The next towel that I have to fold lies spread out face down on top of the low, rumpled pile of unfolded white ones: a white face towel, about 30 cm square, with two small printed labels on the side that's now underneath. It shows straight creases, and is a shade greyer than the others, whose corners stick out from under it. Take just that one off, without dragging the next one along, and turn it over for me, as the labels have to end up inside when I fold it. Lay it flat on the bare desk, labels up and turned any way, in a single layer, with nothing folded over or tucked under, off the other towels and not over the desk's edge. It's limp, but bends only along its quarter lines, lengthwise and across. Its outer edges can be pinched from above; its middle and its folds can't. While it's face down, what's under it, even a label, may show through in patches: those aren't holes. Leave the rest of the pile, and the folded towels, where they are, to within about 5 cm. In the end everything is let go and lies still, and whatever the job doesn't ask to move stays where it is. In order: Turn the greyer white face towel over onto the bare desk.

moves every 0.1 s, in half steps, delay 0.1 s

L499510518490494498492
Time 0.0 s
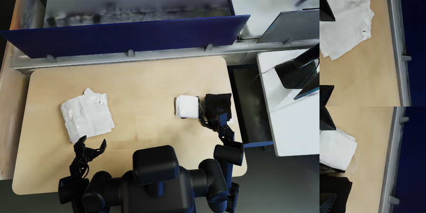C572 R567771334473557578594498534108e572761210 L404773295514558580598501482108e424739168

L498522536480490499492
L504516560478488500483e406594630
L505518568474486500486e405594671
L499512571475486502480
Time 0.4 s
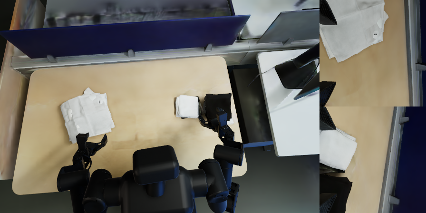C572 R567771334473557578594498534108e572761210 L404780301508571570600497491096e412749182

L492506551486492502486
L490522547476486500491e384470603
L488532559467482501486e363440615
L489544569459476501488e353414632
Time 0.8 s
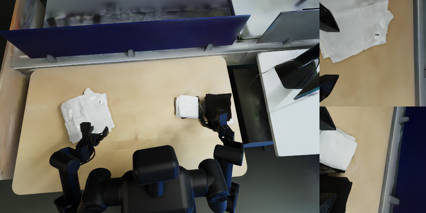C572 R567771334473557578594498534108e572761210 L405783312504578563600496498078e392750206

L482558570451472502480e368406647
L477568563449472504485e404414652
L480546535468484507490e452446593
L492530539479488507490
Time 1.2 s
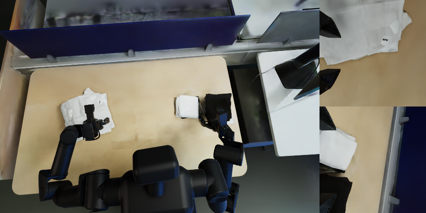C572 R567771334473557578594498534108e572761210 L403791323496591542599498514059e376739227

L500536549475484504493
L499524542483488503495e500484577
L503524543483490503491e509484579
L494534550476486510492
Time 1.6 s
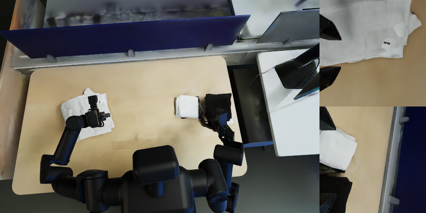C572 R567771334473557578594498534108e572761210 L402797331489596526597505524050e377736245

L503526541483490505494
L507524544483492505492e527484580
L494532548476486512493e532462601
L498522538482490509495
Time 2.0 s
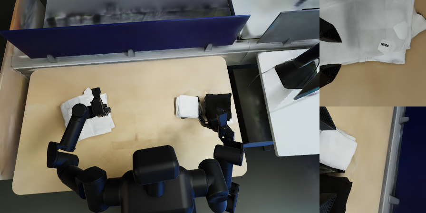C572 R567771334473557578594498534108e572761210 L402803338484598512595512530042e382735259

L496516536486492510492
L495524532484492510493
L501522533484494510495
L498516526489494508500
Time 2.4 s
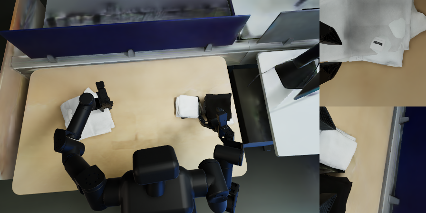C572 R567771334473557578594498534108e572761210 L402809346476597498591523534033e391730275

L499512520491494507494
L497512516491496505494e528470541
L498510514493496505500e522466536
L490504513495496507500
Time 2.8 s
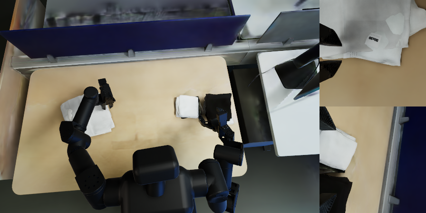C572 R567771334473557578594498534108e572761210 L402811349473596491589528536028e398727284

L496506510495498505500
L499506508
L500506510495498503500
L499506508495496503500e536478528
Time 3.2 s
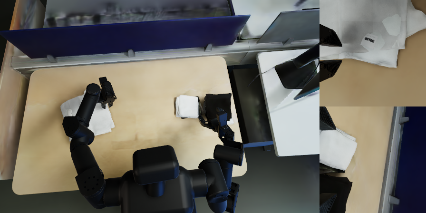C572 R567771334473557578594498534108e572761210 L401813351471595488588532536027e403724288

L501502506e519482517
L489498502
hold
hold
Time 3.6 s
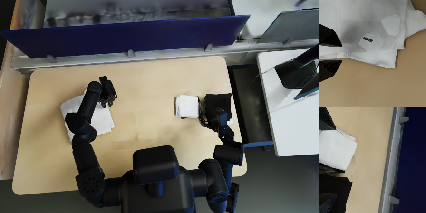C572 R567771334473557578594498534108e572761210 L401813352470595487587532537027e406722291

hold
L501504496
L499506492
L498506489
L498506489
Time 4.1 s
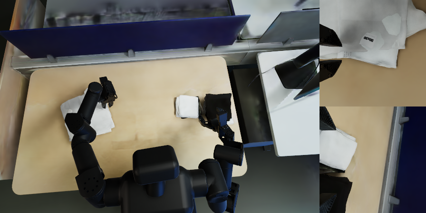C572 R567771334473557578594498534108e572761210 L401814351470595487587533537027e405722290

L499506492500500502500
L497508491e492492501
L497508491e494488501
L489504494
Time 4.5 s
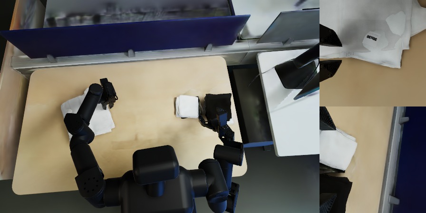C572 R567771334473557578594498534108e572761210 L401815349470594487587533537027e403723289

L493506495
L497508495498498500500
L495510493
L497510493
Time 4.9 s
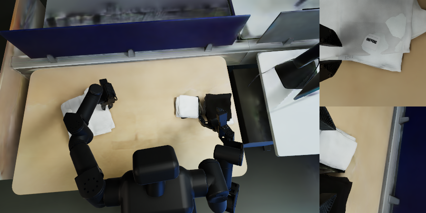C572 R567771334473557578594498534108e572761210 L400816348469594486586534537027e403722289

L497512493
L495510493e494492501
L495512493e496490501
L488508496
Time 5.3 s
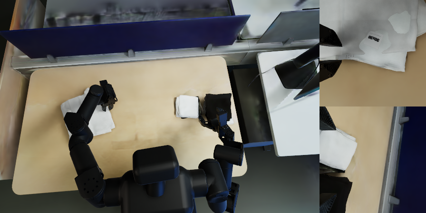C572 R567771334473557578594498534108e572761210 L401819347470594485587533537027e403722289

L494508497
L494508499
L494512497
L497512495
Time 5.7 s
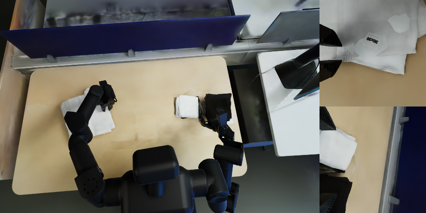C572 R567771334473557578594498534108e572761210 L399820347470594486586534537027e403722289

L497512495
L496512497
L495512495
L500500500
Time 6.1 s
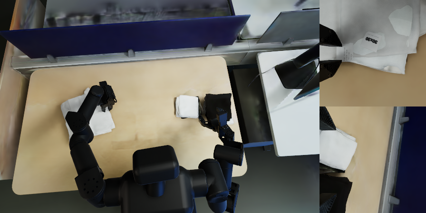C572 R567771334473557578594498534108e572761210 L399822347470594486587533537027e404722290

L500500500
hold
hold
L498502498500500500473
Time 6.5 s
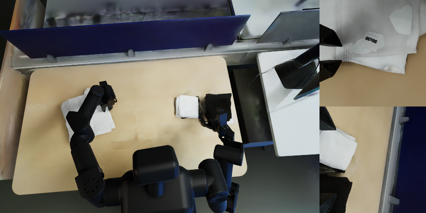C572 R567771334473557578594498534108e572761210 L399822347470594486586534537027e405722290

L498504498500500500473
L498504498500500500482
L496502497500500500492
L498502498500500500492
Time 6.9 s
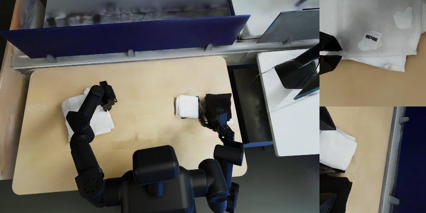C572 R567771334473557578594498534108e572761210 L399822347470594486587533537009e405722290

L498502498500500500492
hold
hold
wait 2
L500486500503500496492
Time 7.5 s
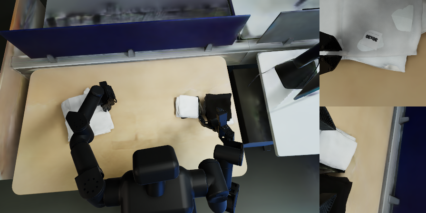C572 R567771334473557578594498534108e572761210 L399822347470594486587533537009e404722289

L502470500504500490492
L508446503507500483492
L515428509511502480492
L522410512514504474492
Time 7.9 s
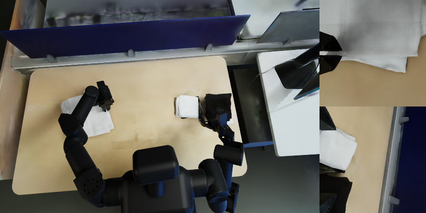C572 R567771334473557578594498534108e572761210 L400816346478597488589525538009e396719285

L531402511515504468492
L543404511516506466492
L551412508514508466492
L566418505513512468492
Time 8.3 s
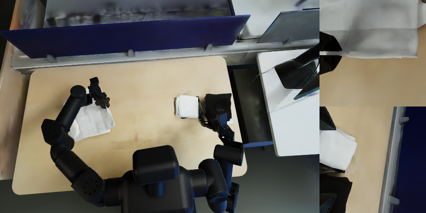C572 R567771334473557578594498534108e572761210 L406799347499600498593501536009e383713278

L572420506513512468492
L585426504513512468492
L586432504513510468492
L593442501511510467492
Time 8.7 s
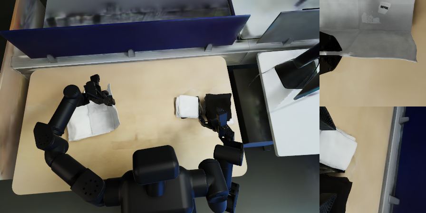C572 R567771334473557578594498534108e572761210 L424783347525597506593474527009e379710274

L595450501509510471492
L599456500507510473492
L605458503507510473492
L607464503506508477492
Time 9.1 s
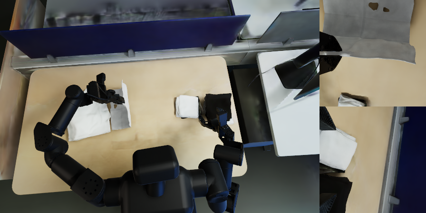C572 R567771334473557578594498534108e572761210 L441776347542590508588457520009e379711273

L607466503506506479492e522530516
L609468502506506479493e528534517
L609474504506506479493
L608478508505504481493
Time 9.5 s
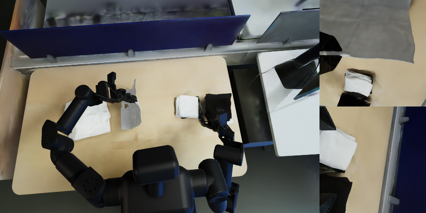C572 R567771334473557578594498534108e572761210 L462770347556582509581443515009e383716276

L610478508505504483493
L610480508505504485493
L610480510507502485493e549538524
L608480512507502485493e553542521
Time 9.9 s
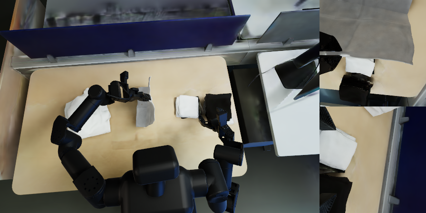C572 R567771334473557578594498534108e572761210 L486767350566575512574433512009e392721282

L610480512505502483492
L607482516507500485492
L605484517506498487492
L607486516506500489492
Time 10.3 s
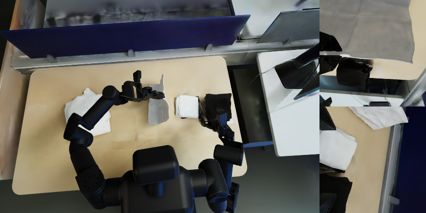C572 R567771334473557578594498534108e572761210 L507765352573567515567426508009e403728286

L607488518506500489492
L592492517506498491493e568518519
L581492515505498495492e563514514
L563492512
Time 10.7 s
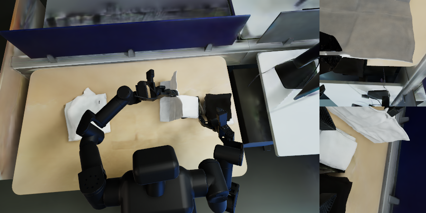C572 R567771334473557578594498534108e572761210 L526764355576562518563422506009e414730290

L549490512503500494493
L531494511
L519496507
L512494504
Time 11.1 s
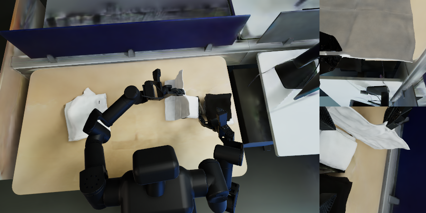C572 R567771334473557578594498534108e572761210 L533763357577561518561421505009e420731291

L506494503
L504496503
L502496502
L502494502
L502496502
hold
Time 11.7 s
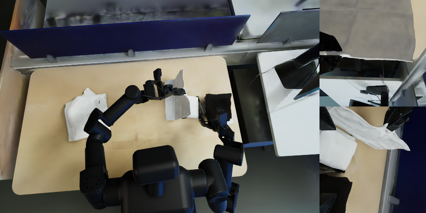C572 R567771334473557578594498534108e572761210 L533763357577560519561421505009e421731292

hold
hold
L488486500
L476474498
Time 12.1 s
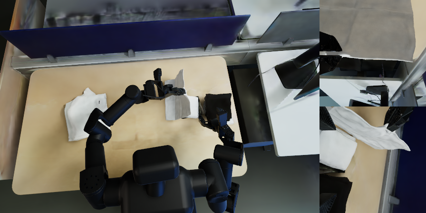C572 R567771334473557578594498534108e572761210 L533762357578560518561421505009e420730292

L453458500498500500492
L441452500
L419458501498500500492
L406468495496500499492
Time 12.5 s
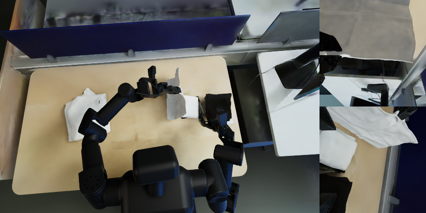C572 R567771334473557578594498534108e572761210 L522754356578560516560420506009e412728290

L396484493
L395494487496502499492
L393504482
L391506486496500501492
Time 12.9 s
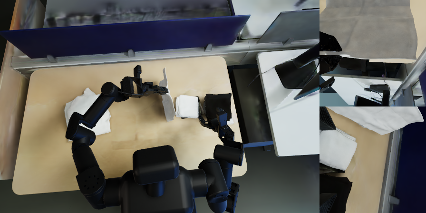C572 R567771334473557578594498534108e572761210 L504752354579560514560420508009e401727286

L395520485496500499492e454510460
L399532485496500497492e462516459
L403550488497498495492
L406556491499498494492
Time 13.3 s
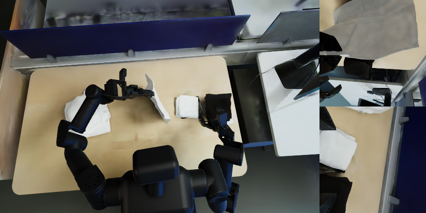C572 R567771334473557578594498534108e572761210 L482757350580559512558419508009e392728278

L416570490499498492492
L424580492500498490492
L431586491500498490492
L435586491500496490492
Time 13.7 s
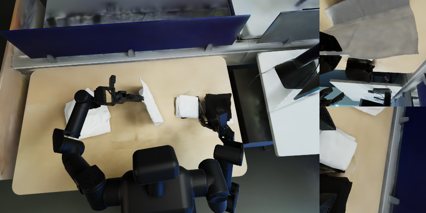C572 R567771334473557578594498534108e572761210 L466772348584553512553415507009e389731273

L437582492499498492492
L433578489499498494492
L430572493499498494492
L431572491
